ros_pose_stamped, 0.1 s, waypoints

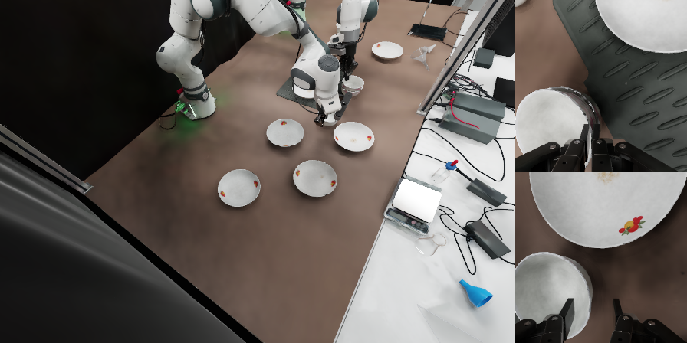R 611 -338 57, -1 25 -97, 1 -97 -25, 44. L 585 -8 72, 24 -20 -95, -83 47 -31, 6. Camera 850 -1139 860, -36 42 -83, 83 55 -8
right_pose: {position: {x: 0.6113, y: -0.3383, z: 0.0572}, orientation: {x: -0.992, y: -0.005, z: 0.006, w: 0.125}}
right_gripper: {position: 0.0439}
left_pose: {position: {x: 0.5847, y: -0.0077, z: 0.0716}, orientation: {x: -0.495, y: 0.855, z: -0.147, w: 0.055}}
left_gripper: {position: 0.0060}

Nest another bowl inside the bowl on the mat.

right_pose: {position: {x: 0.6196, y: -0.3327, z: 0.0512}, orientation: {x: -0.991, y: -0.002, z: 0.001, w: 0.132}}
right_gripper: {position: 0.0000}
left_pose: {position: {x: 0.5836, y: -0.0060, z: 0.0656}, orientation: {x: -0.496, y: 0.855, z: -0.142, w: 0.057}}
left_gripper: {position: 0.0222}
